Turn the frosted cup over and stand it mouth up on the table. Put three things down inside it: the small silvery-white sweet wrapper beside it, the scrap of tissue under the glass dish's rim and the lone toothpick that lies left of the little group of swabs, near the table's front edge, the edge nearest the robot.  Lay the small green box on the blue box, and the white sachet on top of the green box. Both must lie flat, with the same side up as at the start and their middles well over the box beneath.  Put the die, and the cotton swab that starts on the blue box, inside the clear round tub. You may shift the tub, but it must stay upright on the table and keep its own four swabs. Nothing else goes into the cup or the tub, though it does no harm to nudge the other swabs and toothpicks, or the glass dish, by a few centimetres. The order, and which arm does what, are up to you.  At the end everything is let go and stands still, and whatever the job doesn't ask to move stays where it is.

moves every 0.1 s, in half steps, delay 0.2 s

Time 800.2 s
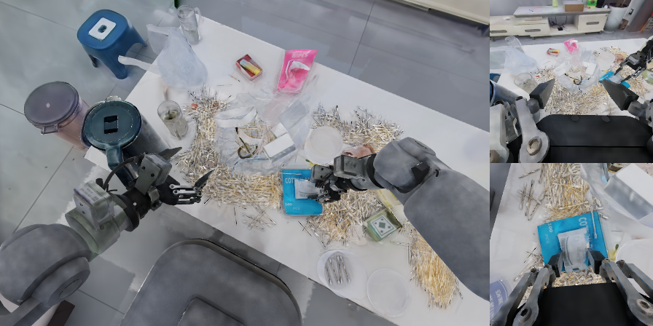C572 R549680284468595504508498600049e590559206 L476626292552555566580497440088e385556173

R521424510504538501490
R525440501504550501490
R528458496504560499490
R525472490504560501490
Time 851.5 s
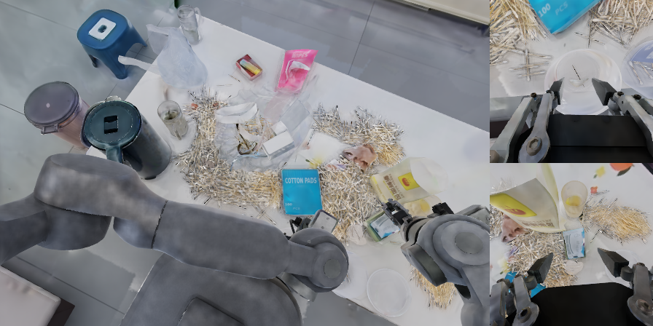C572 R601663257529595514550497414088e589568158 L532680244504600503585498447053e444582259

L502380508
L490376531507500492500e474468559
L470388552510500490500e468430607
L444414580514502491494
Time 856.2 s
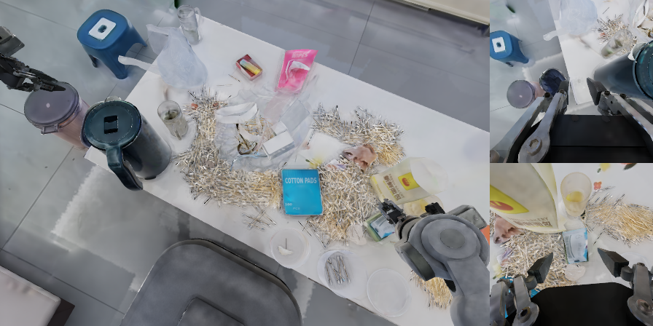C572 R602672259529594515551498414088e587570161 L387630340530591530574498433033e356497253

R502550500
R502536498
R502516502500500500460
R502504502500500500460
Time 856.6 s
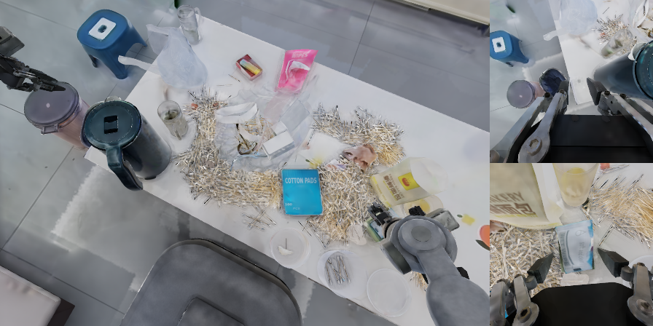C572 R603685259529595514550498414088e583573165 L387630340530591530574498433033e356497253

R501498504502500500460
R500500502502500500460
R500500502500500500460
R500500500500500500460
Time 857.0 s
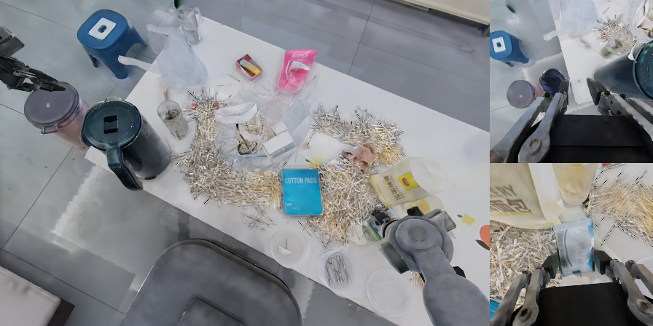C572 R603686259529595515550498414062e583574165 L387630340530591530574498433033e356497253

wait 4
R500476500
R500454500
R486430509500490500490
R469416515500482500490
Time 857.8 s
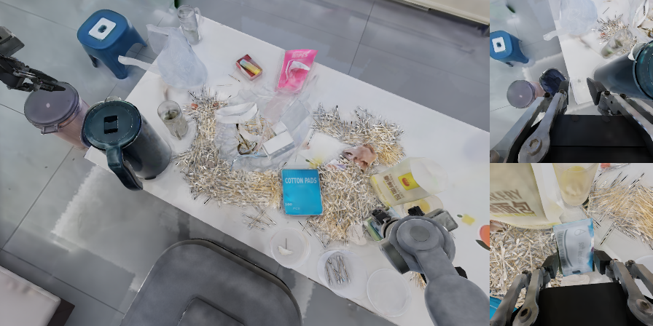C572 R603683259529595514550498413062e584573164 L387630340530591530574498433033e356497253

R433440531502466500490
R409470541502452500490
R391492543500444502490
R391494546500444500490
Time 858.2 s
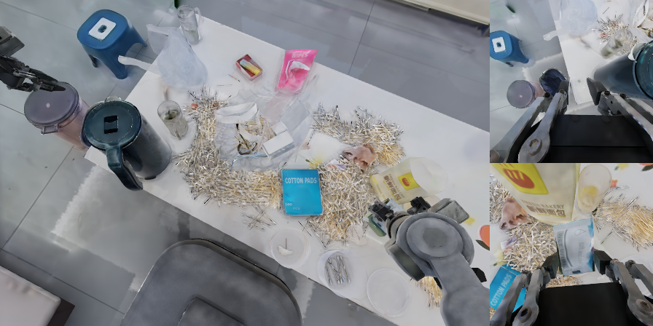C572 R594671263527594519565497424062e587570162 L387630340530591530574498433033e356497253

R391498546500444500490
R386498550500444502490
R392498548500444500490e520486563
R392498548500444500490e523480575
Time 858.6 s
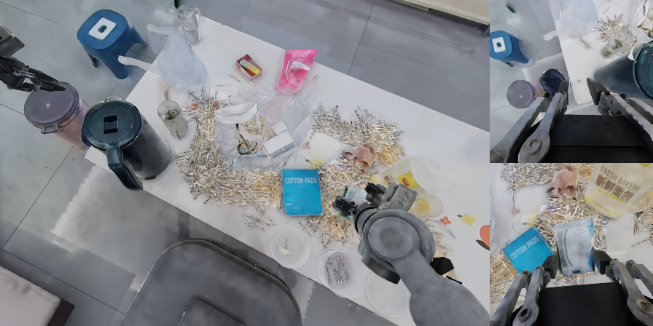C572 R572671272516595528590497456062e588570168 L387630340530591530574498433033e356497253

R409508543500448498490
R418518539500456498490
R452536523500474500490
R482546510500490500490e504488548
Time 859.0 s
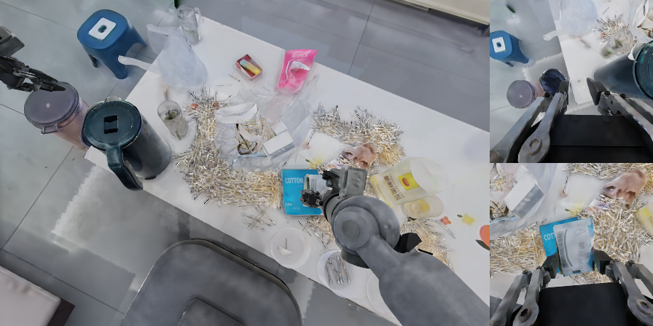C572 R551672281504595532600498493062e590568180 L387630340530591530574498433033e356497253

R506542499e511480541
R507528503
R503512505500498498526
R501504504500500500526
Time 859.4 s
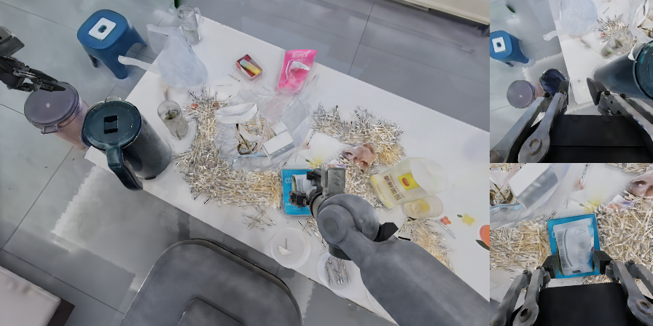C572 R546680282501595532600498501062e590567188 L387630340530591530574498433033e356497253

R503498503502500500522
R502498502502500500508
hold
hold
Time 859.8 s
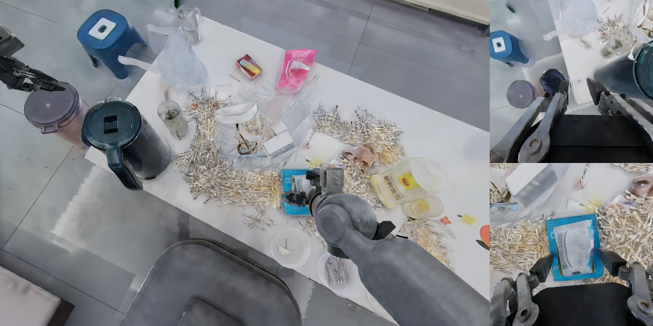C572 R546680283502594533600498501085e590566189 L387630340530591530574498433033e356497253

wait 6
R500480500
R500460500
R504428507500498500500
R507404513500496500500e547446516
R527420529502478498495e557426537
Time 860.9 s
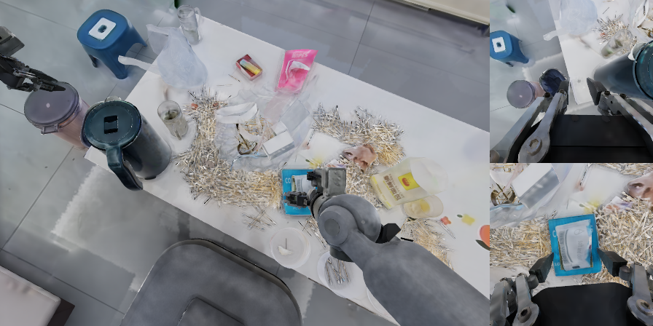C572 R546676281501595532600498502086e592564189 L387630340530591530574498433033e356497253

R547448539501460494495
R570480540498452490490
R578496546498446490493
R586504545495444489489e523406585
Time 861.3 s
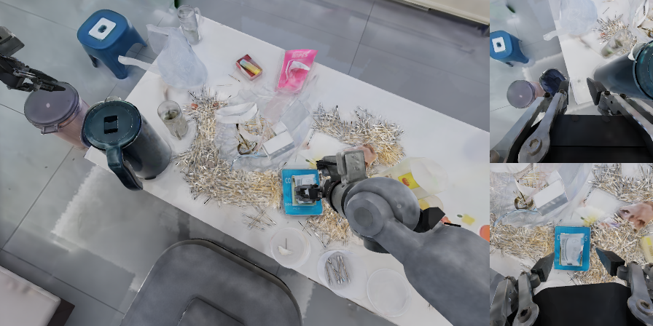C572 R549663285495595531597498523081e601552194 L387630340530591530574498433033e356497253

R588504546495444489492e511406594
R589500552497442486488
R589502552497444486492
R578502548498450490490
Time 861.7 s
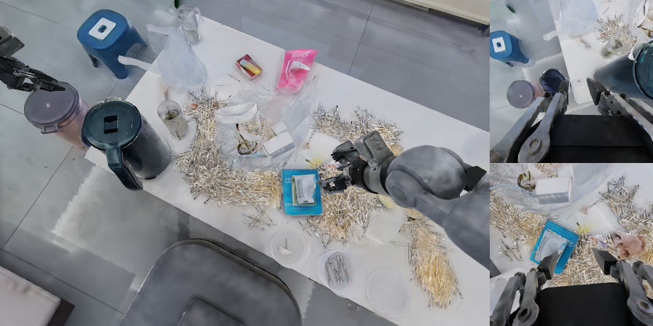C572 R562665293487596524579495562069e604537208 L387630340530591530574498433033e356497253

R571502544498454490493
R554500533498470492494
R537498527499482494500
R518498515502492498500
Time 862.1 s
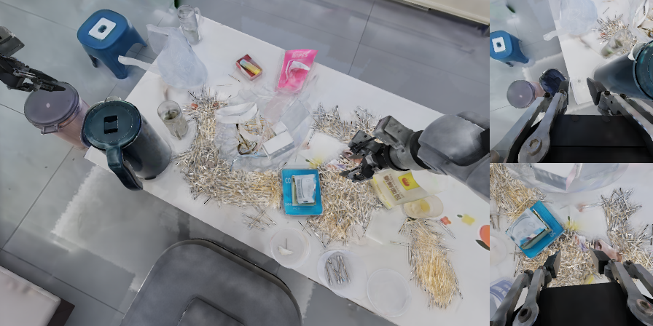C572 R574666300484597516551494586058e600530221 L387630340530591530574498433033e356497253

R508496510
R504496507
R501496506
R501496506
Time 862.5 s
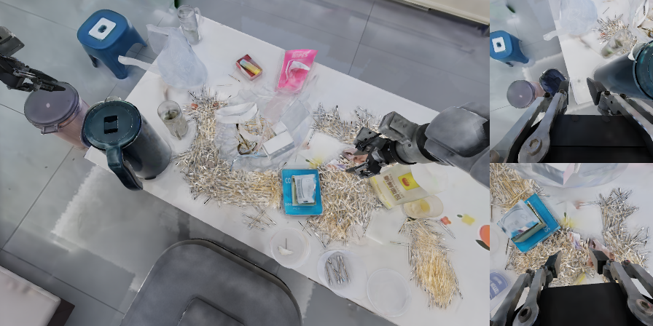C572 R577666302485598515546493588056e598530223 L387630340530591530574498433033e356497253

R501496506
R501498504
hold
hold
hold
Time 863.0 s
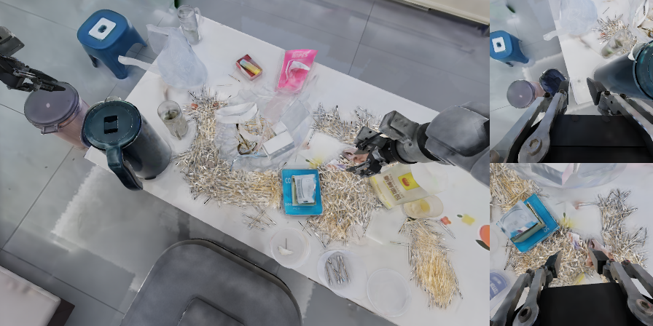C572 R578666302485598516546493588056e598530224 L387630340530591530574498433033e356497253

R497516505500498500500
R493534508500496498500
R487568505498494498500
R482592504498490500500
R486584501496494499500
R493568497
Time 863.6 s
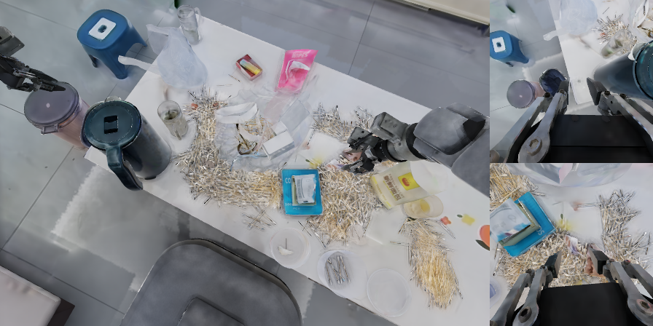C572 R576673306484597517543492590056e592536227 L387630340530591530574498433033e356497253

R496544501
R499532494
R501516494500502500495
R499508494500500500495
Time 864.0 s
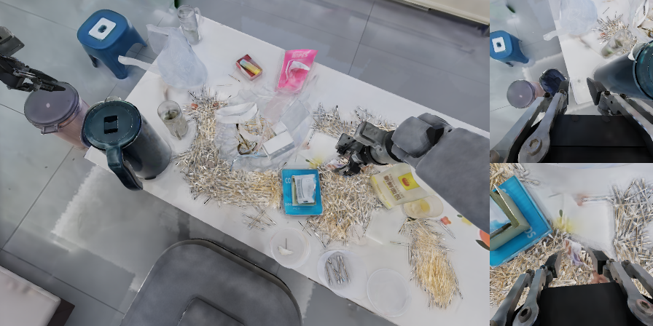C572 R574685306485598515541493591056e582546231 L387630340530591530574498433033e356497253

R499504494498500500494
R499504494498500500494
R497504495500500500494
R497504495500500500494
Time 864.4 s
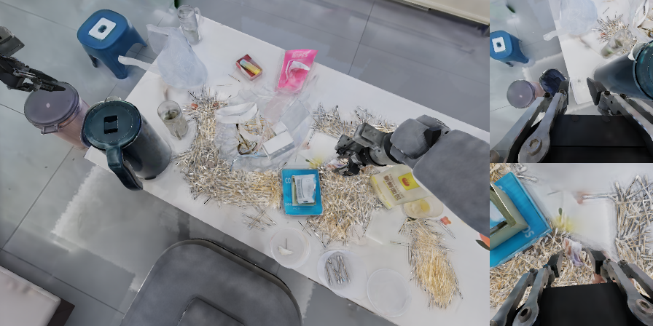C572 R574686306485598515542493591050e581547231 L387630340530591530574498433033e356497253

R499504494498500500494
R502502498498500500494
R500500500500500500494
R498500500500500500494
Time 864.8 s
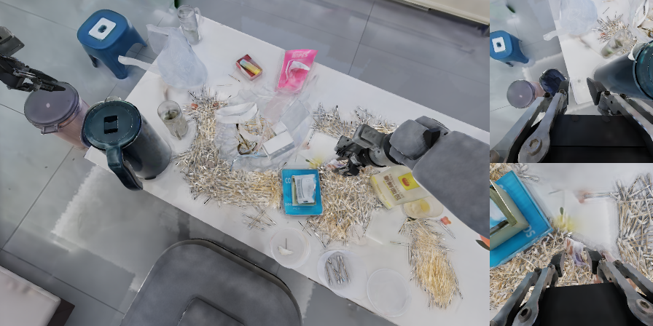C572 R574686306485598514542493591043e581547231 L387630340530591530574498433033e356497253

R500500500500500500494
R502500502500500500494
R502500502500500500494
R498500500500500500494
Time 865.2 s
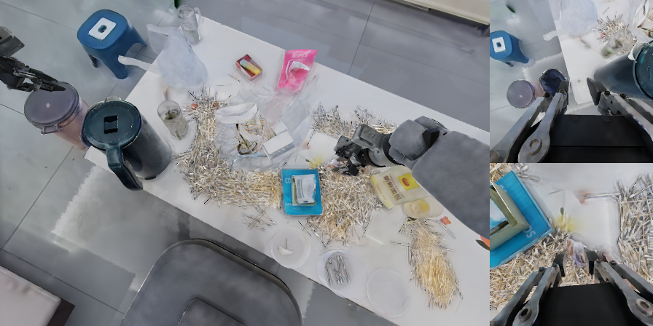C572 R574686306485598515542493591035e580547231 L387630340530591530574498433033e356497253

R496500499500500500494
R498500498500500500494
R502500502500500500494
R504500501500500500494
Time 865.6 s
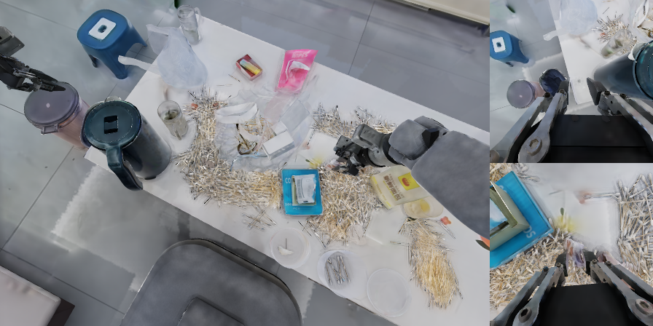C572 R573686306484598514541493591028e580547231 L387630340530591530574498433033e356497253

R502500500500500500495
R498500498500500500495
R498500498500500500507
hold
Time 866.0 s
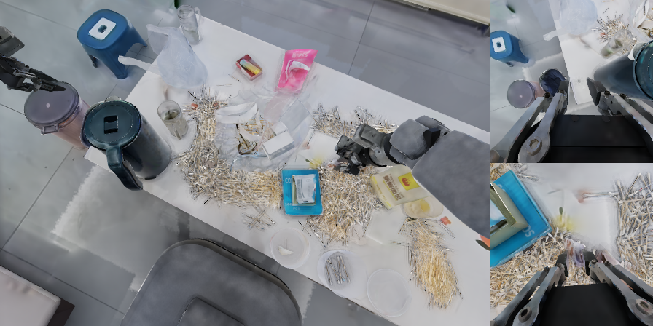C572 R574686306485598515542493591027e580547231 L387630340530591530574498433033e356497253

hold
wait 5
R500478502
R500456502
R500412502
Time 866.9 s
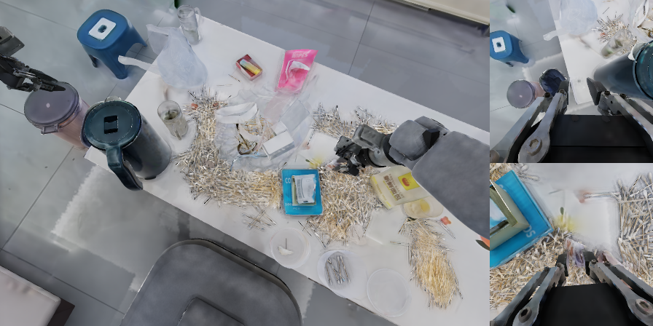C572 R574686305485598514542493591027e582546231 L387630340530591530574498433033e356497253

R496380501
R480382484500504502500
R465398463500508502500
R436440424498512502500e560464436
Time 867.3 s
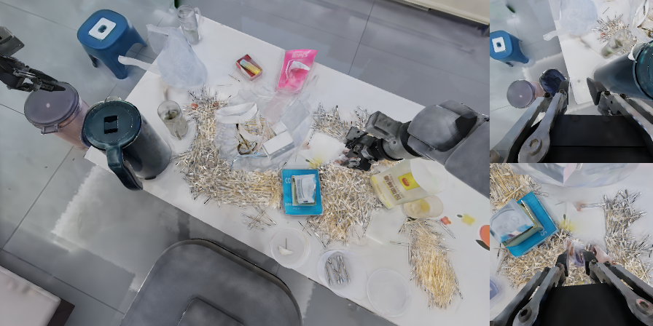C572 R574669304486598514543493590027e594533227 L387630340530591530574498433033e356497253

R424470404496518501500e548490432
R407494385495520503500
R406504381495518503500
R408508379493520504500
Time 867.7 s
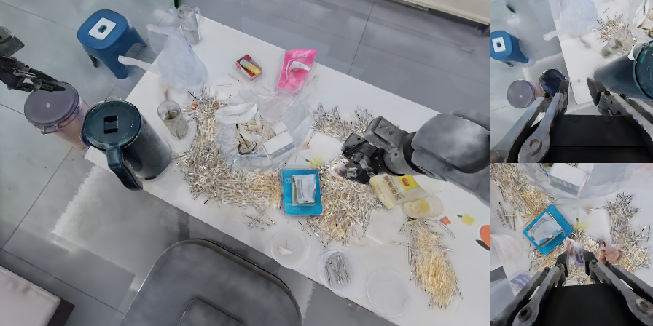C572 R565657291490598515554493584027e605525216 L387630340530591530574498433033e356497253

R410508381493520504500e508492488
R412506380494518501500
R420506380494518499500
R422506386492518502500e498520490
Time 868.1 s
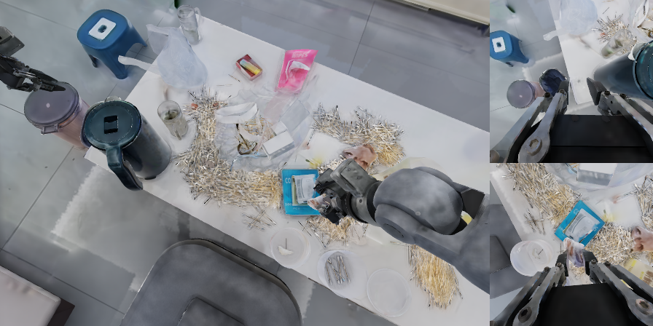C572 R549658268492599514568495573027e608527208 L387630340530591530574498433033e356497253

R429508391492516502500e494528491
R446504424496510501500
R457504446497506503500
R478504474e494500511
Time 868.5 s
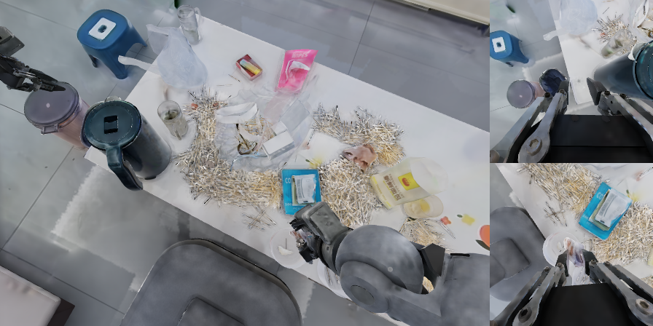C572 R537659249495599512577496564027e608530207 L387630340530591530574498433033e356497253

R489502488e495492515
hold
hold
hold
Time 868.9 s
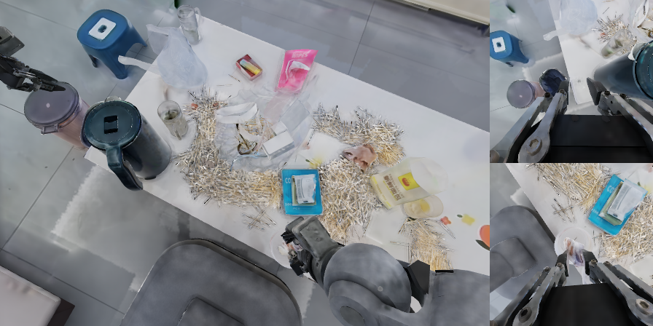C572 R533659244494599511578498562027e607531207 L387630340530591530574498433033e356497253

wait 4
R500520500
R500538500
R503564493e476516538
R502580491e467520546
R507578494
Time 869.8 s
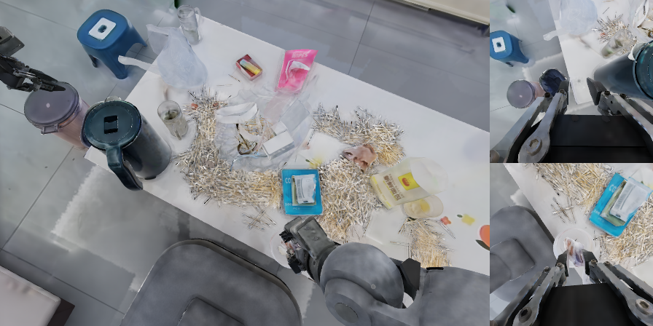C572 R532664245493599512579498562027e606533209 L387630340530591530574498433033e356497253

R507574496
R502558491
R502542491e477512526
R501522496498500500514e485500524
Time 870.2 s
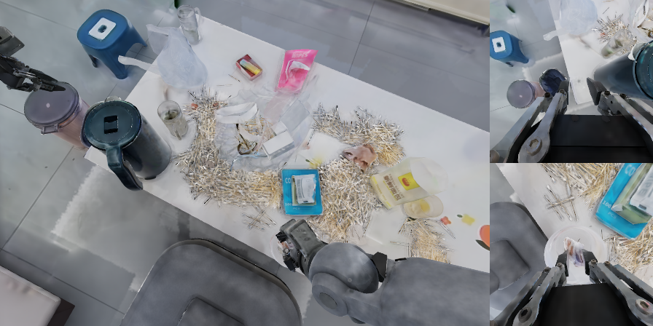C572 R532678244494599512578498562027e600538216 L387630340530591530574498433033e356497253

R504508499500498498512
R507502503500500498508
hold
hold
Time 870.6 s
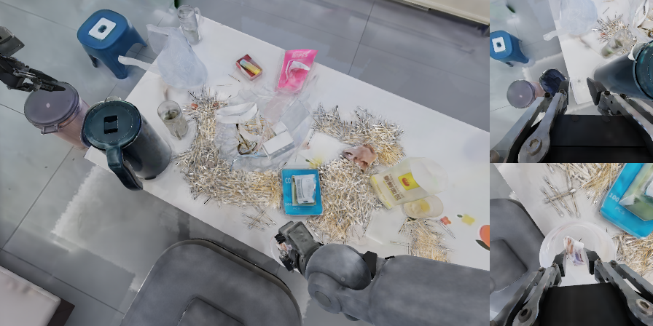C572 R532682244494599511578498562037e597539218 L387630340530591530574498433033e356497253

hold
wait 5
R500474500
R500450500
R501404504
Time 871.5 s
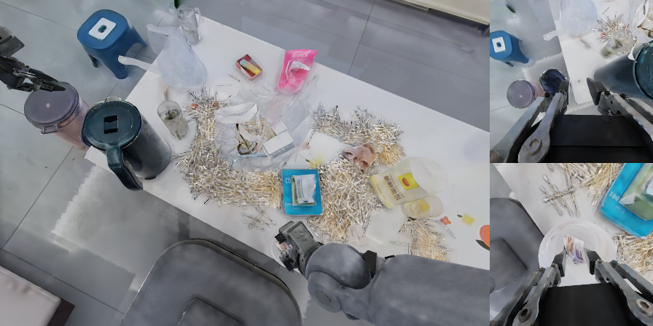C572 R533682243494599510578498562038e598538218 L387630340530591530574498433033e356497253

R503372505e539408493
R534378507507510503500e552398468
R572400501511516504500
R612436488511526504500
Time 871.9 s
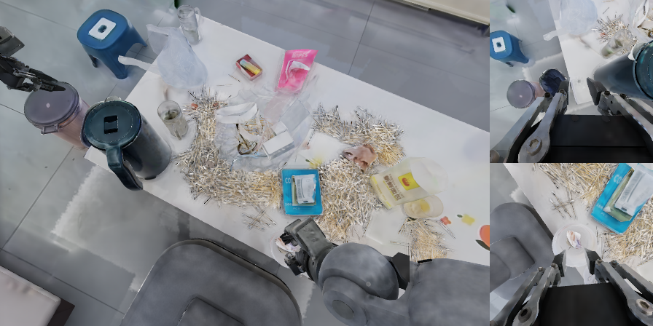C572 R534663243494599510579498561038e605526215 L387630340530591530574498433033e356497253

R629454490513532503500
R640464485513536503500
R640464485513536503500
R643464487513536503500
